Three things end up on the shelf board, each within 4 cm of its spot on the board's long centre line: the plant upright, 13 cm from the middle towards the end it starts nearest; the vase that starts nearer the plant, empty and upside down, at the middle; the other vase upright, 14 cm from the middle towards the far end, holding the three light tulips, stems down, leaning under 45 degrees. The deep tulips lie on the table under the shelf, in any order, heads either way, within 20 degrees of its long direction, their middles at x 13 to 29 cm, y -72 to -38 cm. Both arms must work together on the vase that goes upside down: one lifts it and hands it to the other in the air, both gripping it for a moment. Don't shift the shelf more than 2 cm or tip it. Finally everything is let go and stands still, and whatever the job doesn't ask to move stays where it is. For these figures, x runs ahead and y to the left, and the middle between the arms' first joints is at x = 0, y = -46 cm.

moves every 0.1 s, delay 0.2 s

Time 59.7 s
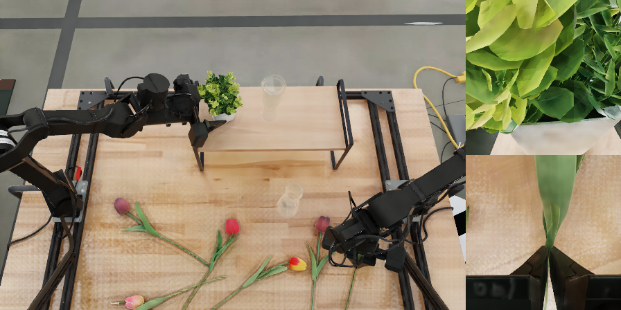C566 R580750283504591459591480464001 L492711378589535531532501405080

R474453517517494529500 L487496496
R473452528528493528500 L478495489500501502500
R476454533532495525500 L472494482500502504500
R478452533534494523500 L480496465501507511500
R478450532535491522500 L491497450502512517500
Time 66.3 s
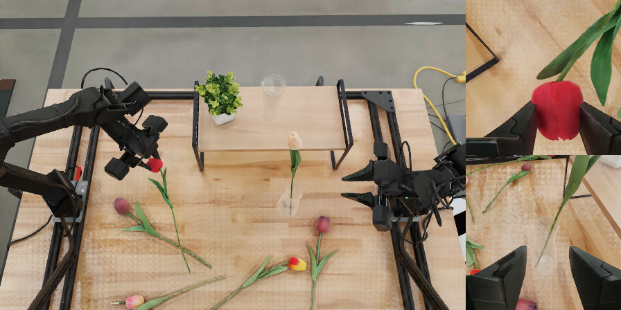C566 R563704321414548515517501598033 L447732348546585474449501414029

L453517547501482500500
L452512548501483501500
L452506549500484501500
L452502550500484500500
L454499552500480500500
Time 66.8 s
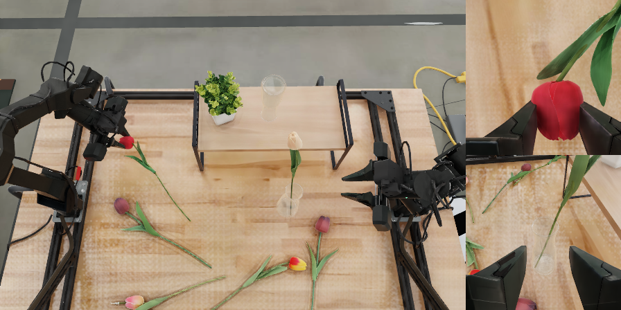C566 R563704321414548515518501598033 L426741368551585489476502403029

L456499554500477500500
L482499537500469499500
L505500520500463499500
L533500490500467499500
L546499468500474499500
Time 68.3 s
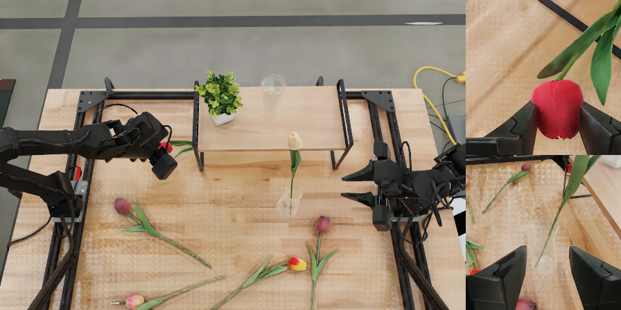C566 R563704321414548515518501598033 L451745364539584537567501426029

L509520500
L506520500
L503511500
L501504500
hold
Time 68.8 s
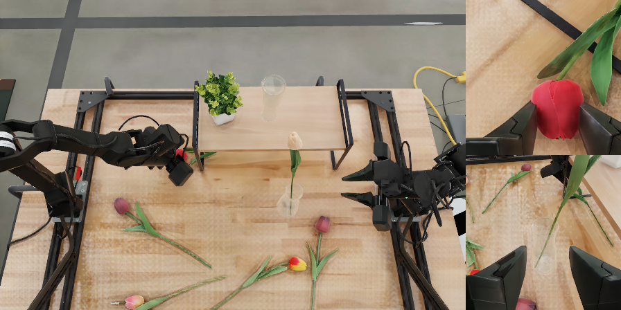C566 R563704321414548515518501598033 L460755363539584537568501427029

hold
hold
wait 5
R496496495493503498527 L499500500500500500518
R492490491485507497527 L500499500500500500518
R487486484477512495516 L497493497500500500512
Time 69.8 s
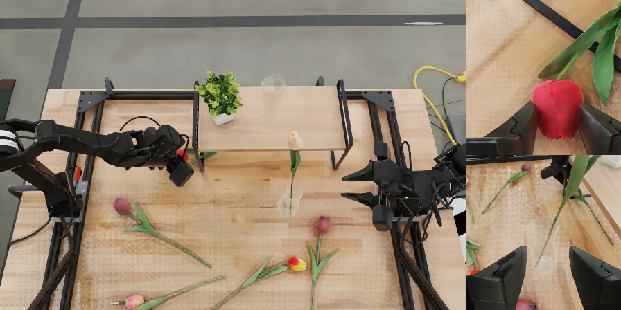C566 R562703321414549515518502598038 L460756363539584537568501427031

R483485481474514494500 L495486494
R475486474467521491500 L489477489500503501500
R468487468461526488500 L483472484500505503500
R462493464460532486500 L470472474500517509500
R459500463461535484500 L460475467499528514500
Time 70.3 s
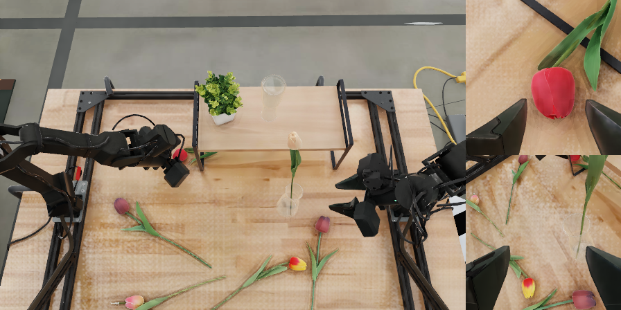C566 R554697311425565511545539580059 L457749360538585536567501426045

R458507464464538484500 L452480462499536516500
R457512465466540484500 L450483460498539515500
R458522466470542483500 L449487461497538513500
R458527468472544482500 L449488462496537511500
R462534472476544481500 L456491468496531507500
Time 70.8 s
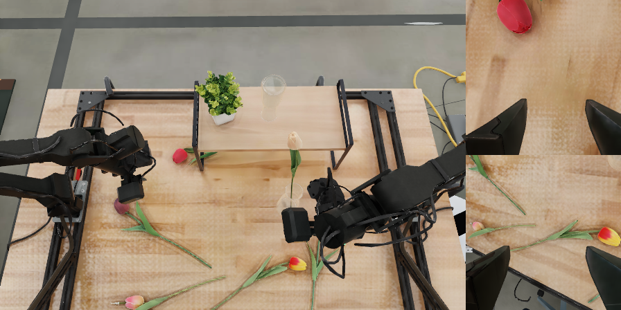C566 R533701292452588503588548504059 L436738343531594515518509402045

R465537474479544481500 L463493473496526505500
R473536479485537484500 L474495481497518503500
R479532483488531487500 L481497486498513502500
R485526488492524490500 L491498493499506500500
R488522491493521491500 L497499498
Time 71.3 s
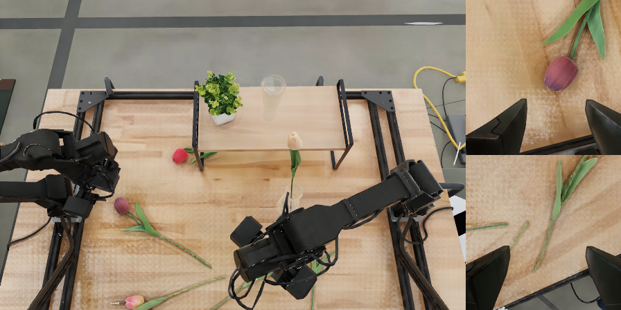C566 R516718278480598495571511431059 L418734329523597495473502404045

R494512495496512495500
R498504498499504498500
hold
hold
hold
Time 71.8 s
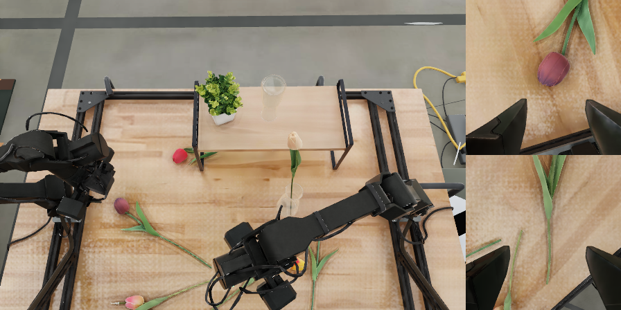C566 R512725276488599492554499416059 L417733328524597495470502405045

hold
R497506498499500501466 L506505497500500500509
R494512496498499503466 L511511494500501500509
R491524493497499504478 L512524493500503500506
R488531491497499506500 L512533494500506500500
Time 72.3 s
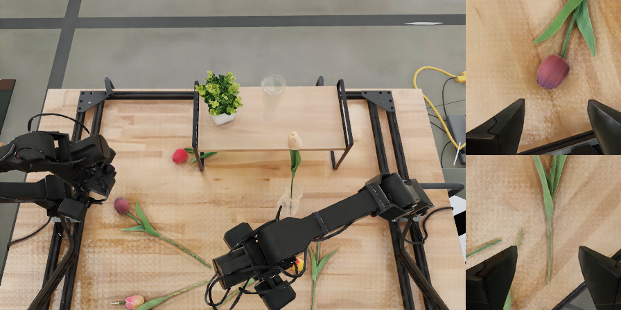C566 R511727275488599492554500416039 L419735327525597494469502405051

R489542490495499507500 L508538497500507500500
R490548490494499508500 L504538501500506500500
R493544492496499507500 L502531501500503500500
R493536494498500505500 L502523499
R494526495 L501512499
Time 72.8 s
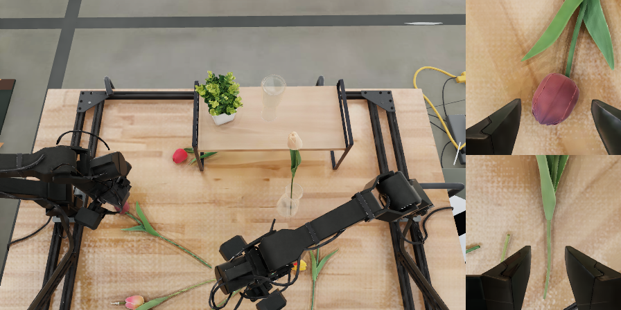C566 R506745271477596484556499417026 L423751326524597492461502408054

R495520497 L500504500
R497510498
R499504499
hold
hold
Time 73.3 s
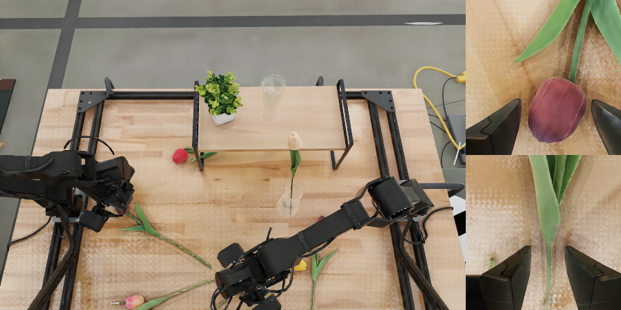C566 R504756269474595483556500417026 L423755326523597492461502408054

R500500500500500500474
R500500500500500500474
R500500500500500500486
hold
hold
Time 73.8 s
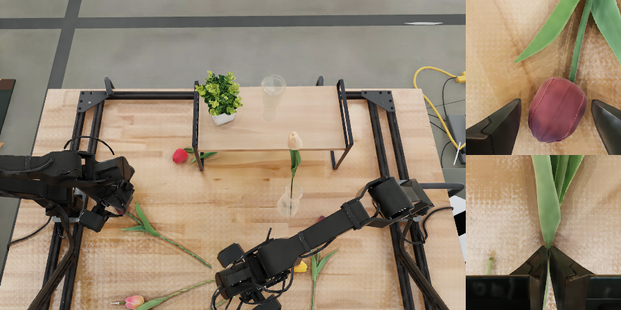C566 R504756269474595482556500417001 L423755326523597492461502408054

hold
R499492499499500501500
R498484499498500503500
R496470499498499507500
R496461499499497510500
R498452507507488515500
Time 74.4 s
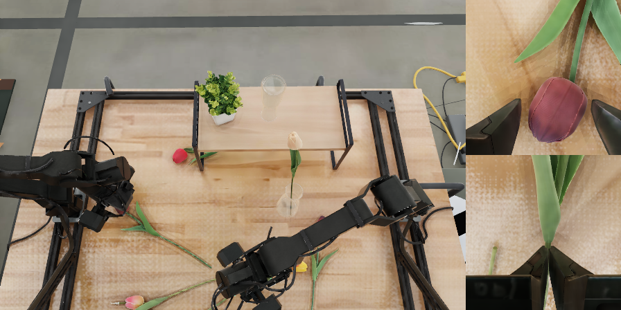C566 R504752269471594481556501417001 L423755326523597492461502408054

R502447517517479520500
R506449523524475521500
R509453525526475519500
R511456526529476517500
R513459527531477516500
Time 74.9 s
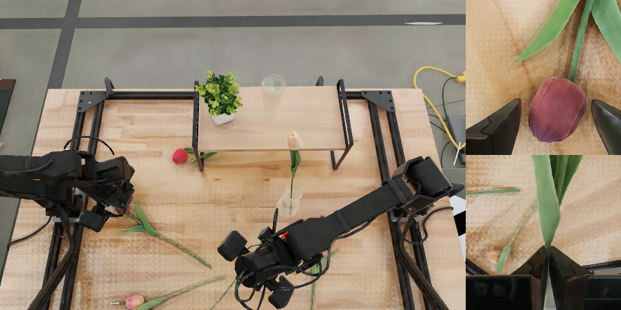C566 R504728275450586488573535441001 L423755326523597492461502408054

R515461529532479515500
R518462530533480513500
R520464531535482511500
R521465532537483510500
R524467533538485508500
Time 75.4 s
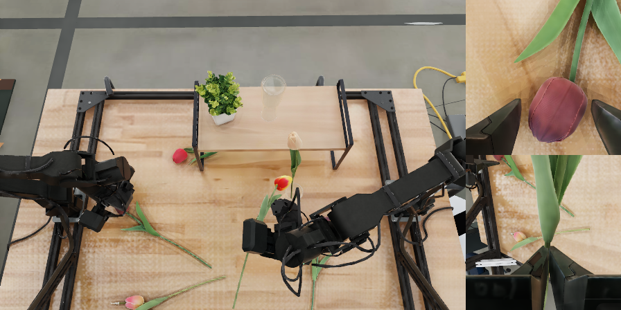C566 R511708289430571507571570501001 L423755326523597492461502408054

R526468534539487506500
R528470535540489503500
R530471535541490502500
R531474536540493500500
R532477536539495498500
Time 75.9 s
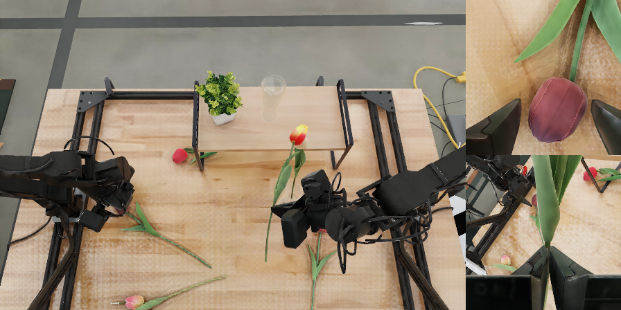C566 R523691306418550528556555562001 L423755326523597492461502408054

R530482531534497497500
R527486526529498497500
R519491519521500497500
R514493514516500497500
R508497507508500498500
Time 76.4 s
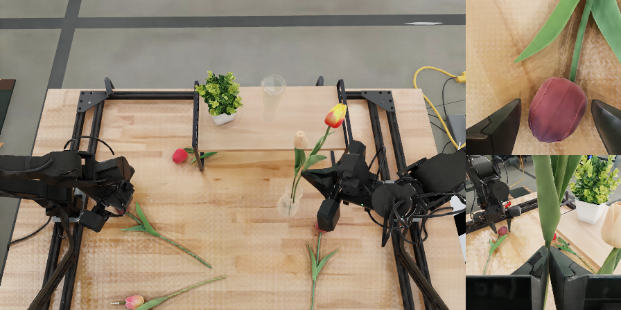C566 R537682321416532544550511586001 L423755326523597492461502408054

R503499503
hold
hold
hold
hold
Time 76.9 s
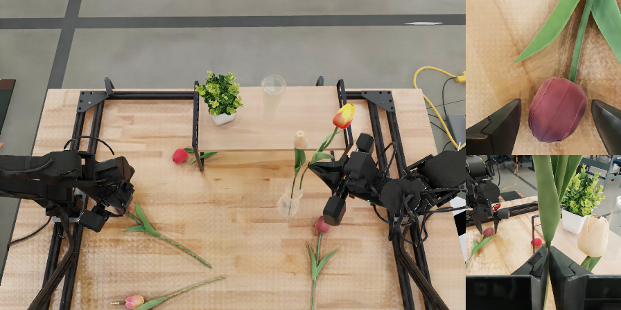C566 R540680325417527548550498587001 L423755326523597492461502408054

L500500500500500500467
L500500500500500500467
L500500500500500500479
L500500500500500500490
L500500500500500500490
L500500500500500500490
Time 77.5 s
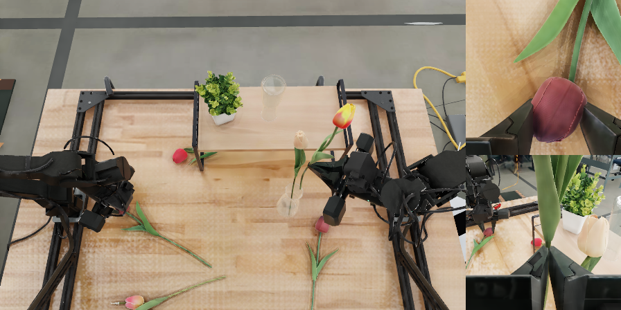C566 R540680325417527548550498587001 L423755326523597492461502408032

R499506501500500501500 L500492500
R498514501500500502500 L500484500
R497525500 L503474506
R497532500501501502500 L507468513500501500490
R498538499 L518473532500504500490
R499540498 L526483547500505500490
R500541499498500500500 L522491559501505499490
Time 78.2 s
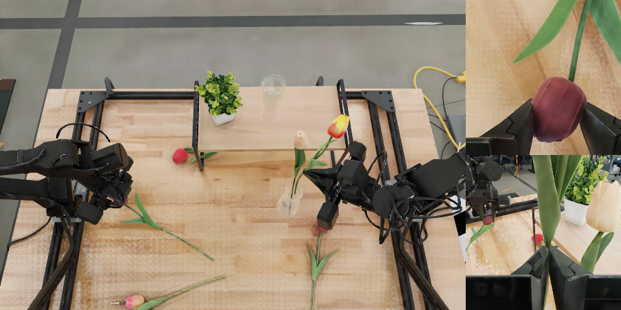C566 R539689325416526549550499587001 L424746328524597492461503408032

R500542500496499500500 L514495563501504500490
R500540502494500500500 L494497563
R500539504494500500500 L479498561
R500530504495500500500 L465499556500498500490
R500523503496499500500 L459499552
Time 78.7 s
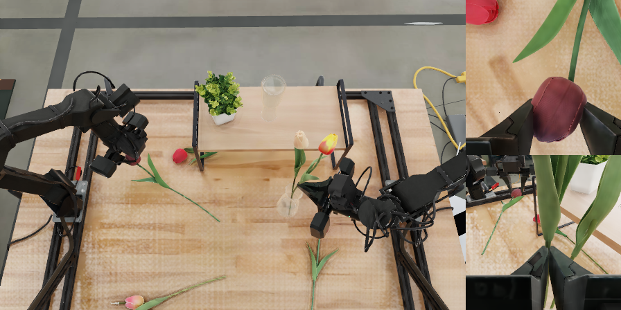C566 R539711325416527547550504586001 L429742359521597491455501411032

R499511501 L456499550501496500490
R500504500 L455499549501494500490
L460499550500487500490
L465499551500480500490
L503498534500472499490
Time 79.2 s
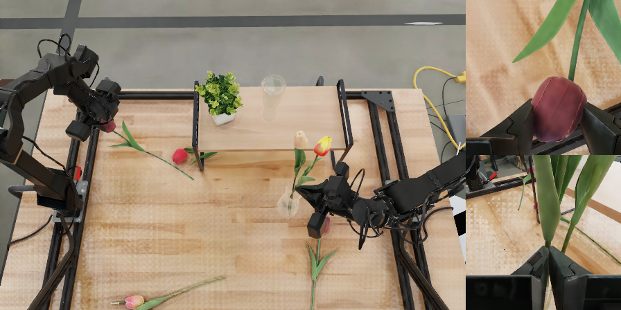C566 R539719326416530545549508587000 L408742384522597492462501408032

L537499516500468499490
L560499502500474499490
L564499498500482498490
L564501494500489498490
L562502494500490497490
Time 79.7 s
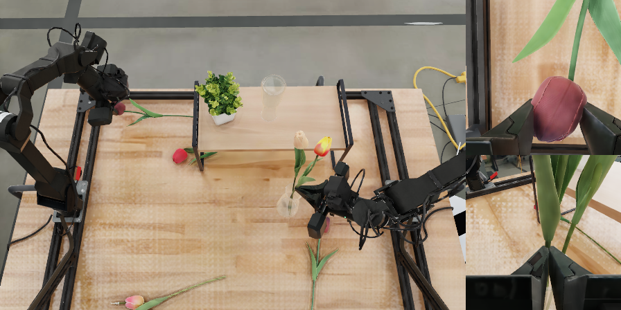C566 R539719326416529545549508587000 L418742395523597502505501400032

L558504493500492495490
L555506493500494494490
L547511494499496494490
L541514495499497494490
L528517497500498495490
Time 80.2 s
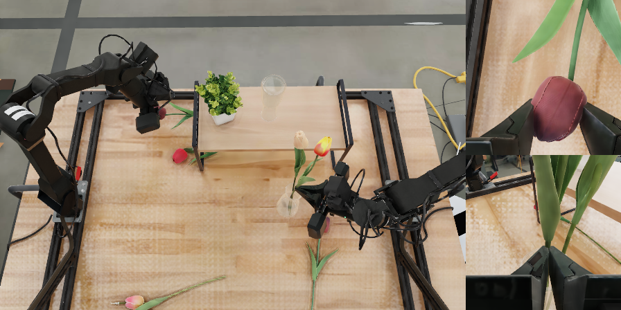C566 R539719326416529545549508587000 L447744393529596506519500402032

L518520498
L509520499
L506518500
L503509500
L501503500
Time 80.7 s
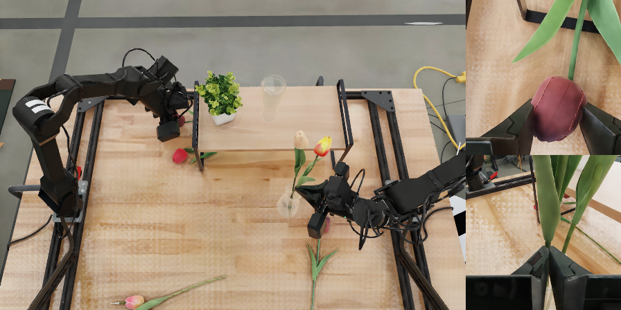C566 R539719326416529545549508587000 L458753391533594507521499402032

hold
hold
hold
R500500500500500500534 L500500500500499500515
R500499500500500500534 L500499500500499500515
R506499496499501499525 L498492500500500500511
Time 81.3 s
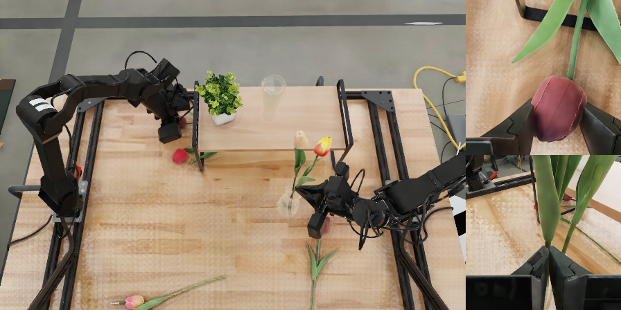C566 R539719326416529545549508587005 L458755392533594507521499402033

R511498491499501499506 L495485500
R517495483496500499500 L493474494500503500500
R521493478493499499500 L493466488501507501500
R513495464477500496500 L498463469503518503500
R503500453464502493500 L503464454505527505500
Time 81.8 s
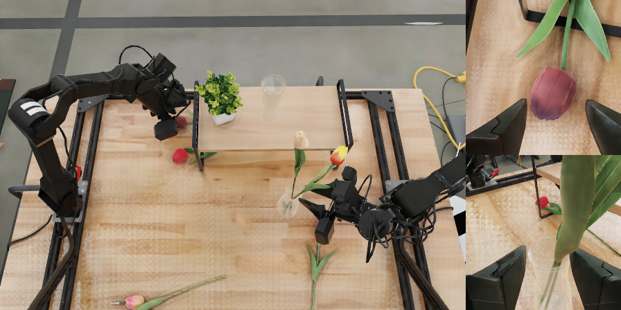C566 R544717321417533545550509586034 L456748390533594506520499402045

R499506449456509489500 L502468442507534506500
R501511449455513484500 L500470440508537506500
R505511452458520481500 L500474438508541506500
R509511455461525478500 L500477438508543506500
R514510460468529477500 L504481437508546506500
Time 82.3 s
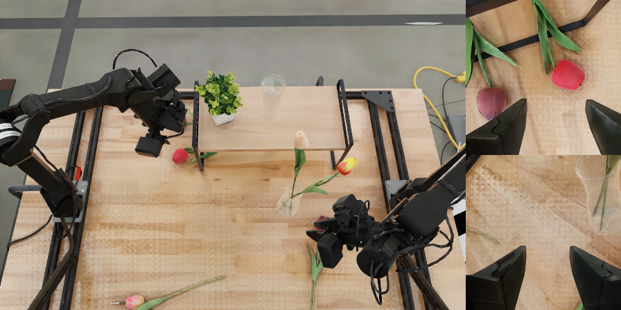C566 R547720298431569523567547558034 L458731366526597500467509406045

R516508463471531476500 L508483435507549505500
R516505470479528479500 L511487435507550504500
R515503477485525481500 L511490435507549503500
R511501484491518487500 L511493435506547502500
R509500488493514490500 L510495434505546502500
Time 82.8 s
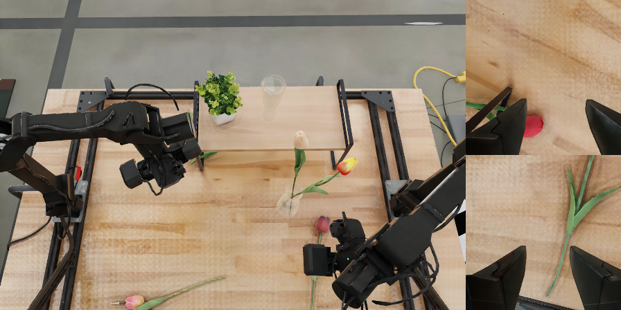C566 R553723280468595507595532499034 L462722337516599495411512455045

R504500494497507495500 L507499434505544502500
R502500498499503498500 L504501434505543502500
L498502434504541501500
L493502434504540501500
L487503436504539501500
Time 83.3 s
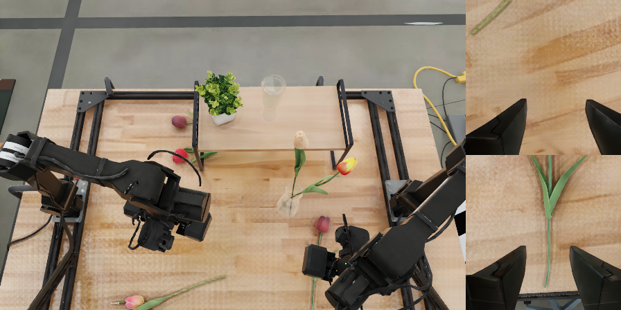C566 R557724275484599504596517477034 L467721300506600495408508539045

L483504438504538501500
L482504449503532501500
L483504458502526500500
L486503471502518500500
L489503479502513500500
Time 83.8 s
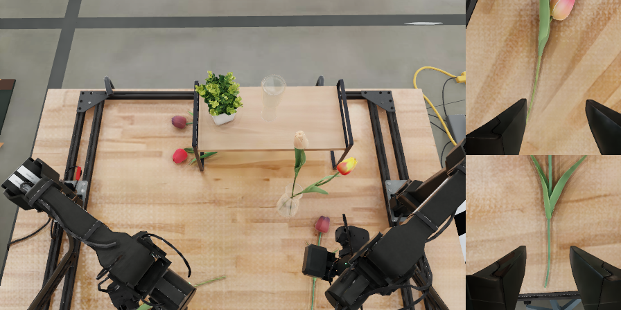C566 R557724275484599504596517477034 L461723270502600498449503586045

L494501489501507500500
L498501497
hold
hold
hold
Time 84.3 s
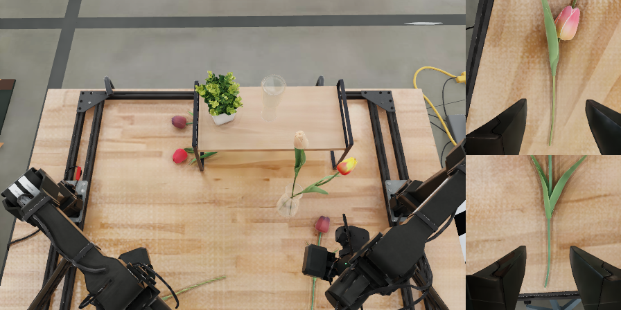C566 R557724275484599504596517477034 L457724262501600500464501593045

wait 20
R497506497500500500492 L501507499501500498480
R496513495500499500492 L503513499502500496480
R494525492500498500495 L503526499503500492488
R493533490 L504534500505500489500
R493542489501498500500 L504544503505499485500
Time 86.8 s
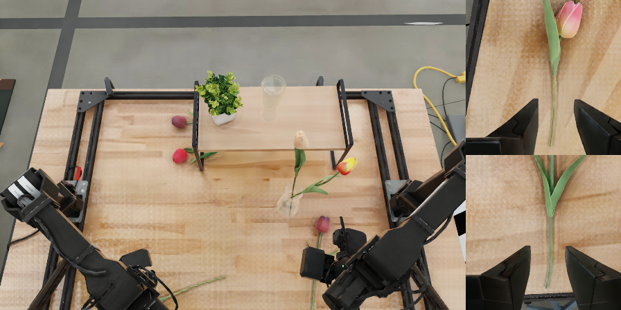C566 R556726274483599504596517477027 L458726262503600501464501593027

R493547489500498501500 L503548505505499483500
R494545493 L503544506504499487500
R495538497 L505536505502500491500
R496528499 L506526504501500496500
R497522500 L505521503
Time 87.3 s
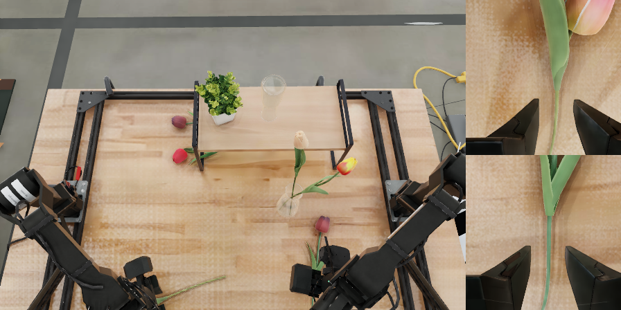C566 R553746269482598503596518480027 L459747264527596509464501593026

R497511501 L504510501
R500504501 L500504501
hold
hold
hold
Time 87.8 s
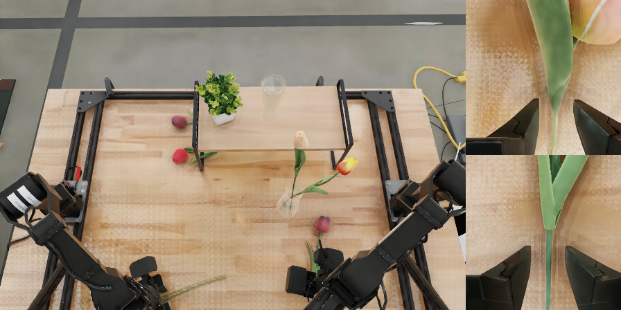C566 R552755269482598503596518480027 L461755266529595510464501593026

L500500500500500500474
L500500500500500500474
L500500500500500500486
L500500500500500500494
L500500500500500500494
L500500500500500500494
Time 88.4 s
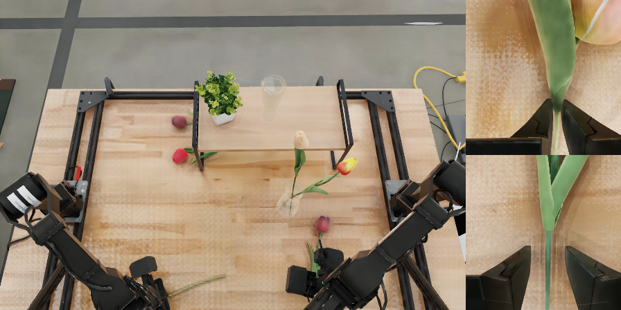C566 R552755270483598503596518480027 L461755266529595510464501593007

L502492498498500499494
L503485496496500497494
L507471494492498493494
L510462493490496491494
L524458496485484489494
L537460499482473488494
L545462504480466488494
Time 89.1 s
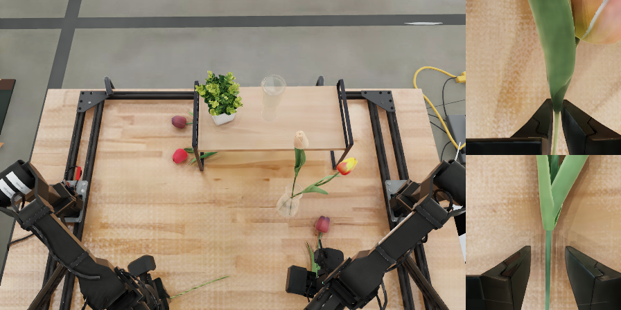C566 R552755270483598503596518480027 L463745263537593502463513592007

L545465507479465489494
L544468510478466489494
L545469513478466489494
L544468517478466489494
L542469519478467489494
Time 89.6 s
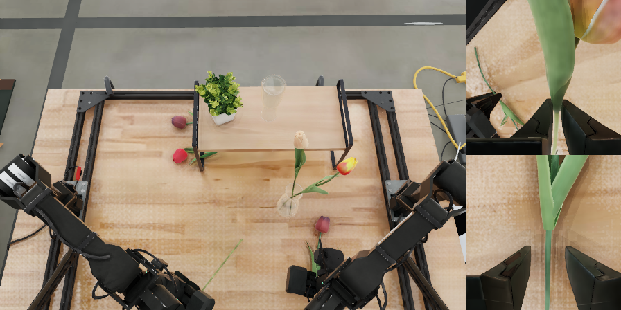C566 R552755270483598503596518480027 L486725267558582499427552545007

L541470522477468489494
L540470524476468489494
L539469527475468488494
L537470528475469488494
L535470532475470487494
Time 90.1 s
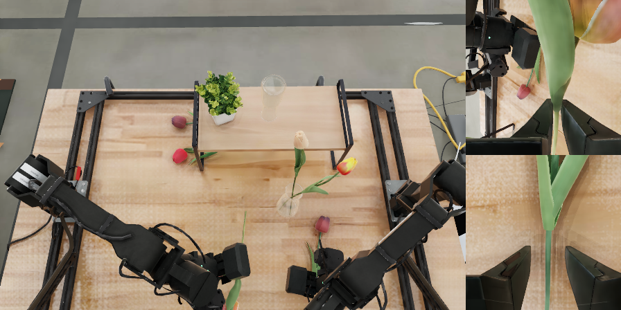C566 R552755270483598503596518480027 L505712277571571506431570485007

L533470534475470486494
L531470536475471485494
L529470537474472484494
L527470539474473483494
L525470542474473482494
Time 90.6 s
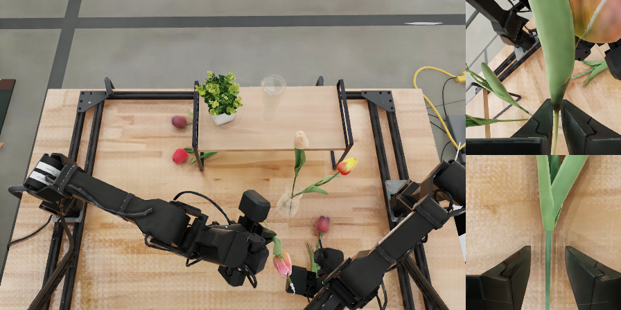C566 R552755270483598503596518480027 L523696295580556521478561423007

L522469542474474481494
L519470543474475481494
L514475537478480483494
L511479531483484485494
L508485523488489489494
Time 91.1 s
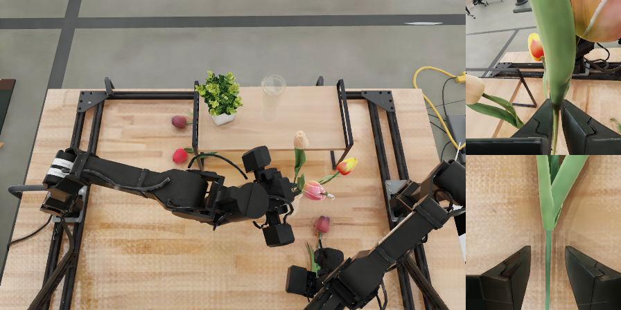C566 R552755270483598503596518480027 L534682316583542538532520407007

L505488519490491491494
L502494509494495495494
L501498503498498498494
hold
hold
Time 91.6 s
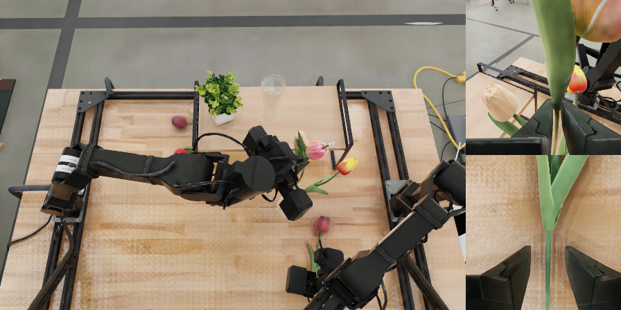C566 R552755270483598503596518480027 L537676326582535545549498413007

hold
hold
R499500500500499500474
R500500500501499500474
R500500500501500500486
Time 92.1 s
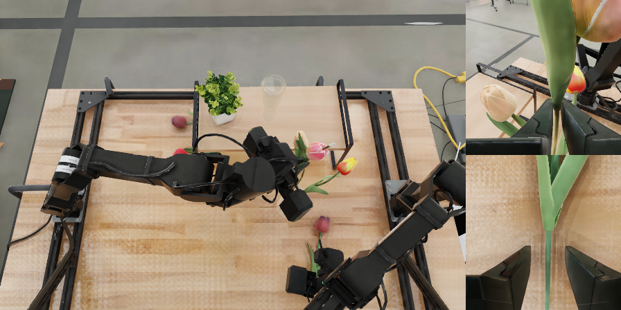C566 R552755270483598503596518481020 L537676325582535545549498413007

hold
hold
hold
R500492501 L504506503
R500484500 L508512505
R492474497499495500498 L507524504
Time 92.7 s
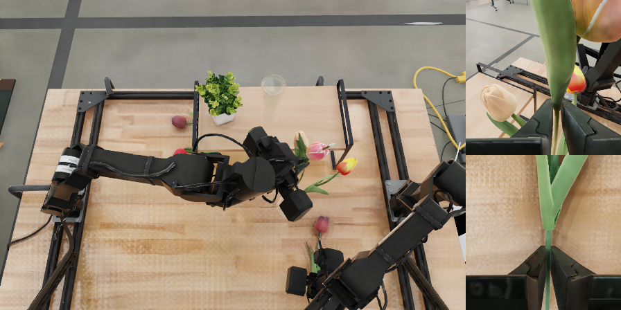C566 R552754269482598503597518481003 L537676325582535545549498413007

R484469494499490500498 L505533502500501501494
R463483487500476501498 L502540500
R448501482501466502498 L500541499
R439503487501460502498 L500542499
R438496493501459502498 L500542499
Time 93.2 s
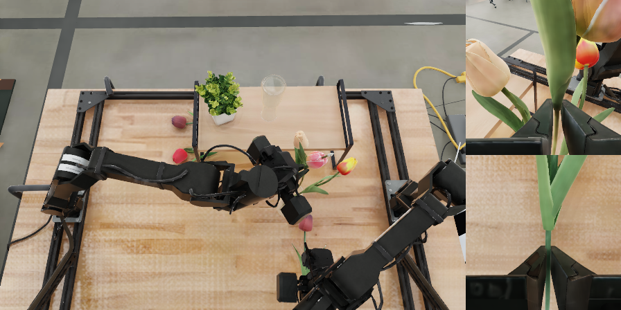C566 R542745266482598500598518503003 L539691327582536545548499412007

R444494502501463501498 L500540499
R450495506501466501498 L500539499
R469507505501480500498 L500530499
R484519503500490500498 L500523499
R496524500500497500498 L500511500
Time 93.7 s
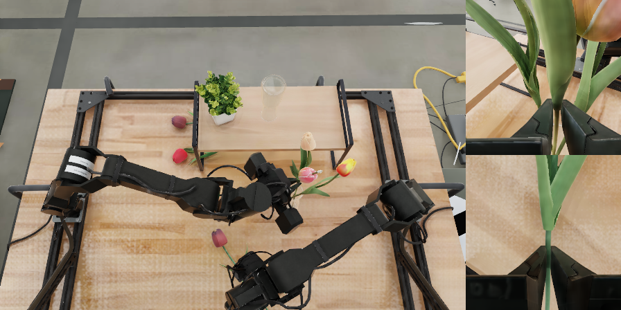C566 R515745265485598490577518561003 L538711327582536545548499412007

R499521499 L500503500
R499510500
R500503501
R499500501
R500500501
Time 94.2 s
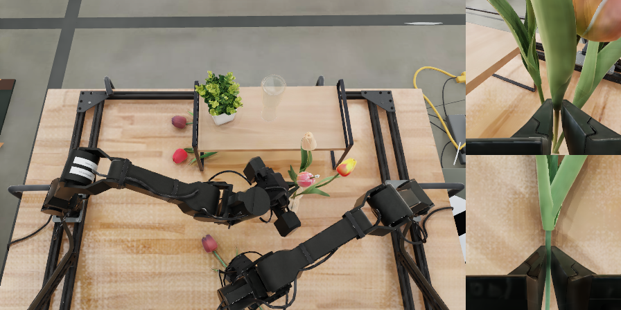C566 R513754265486598489574518564003 L538715327582536545548499412007

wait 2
R499499500500500500540 L500499500500499500528
R499499500500500500540 L500499499500500500528
R499499500500500500540 L493496496500500500522
R500501500500500500528 L487496492
R500500500500500500515 L476498486502505505500
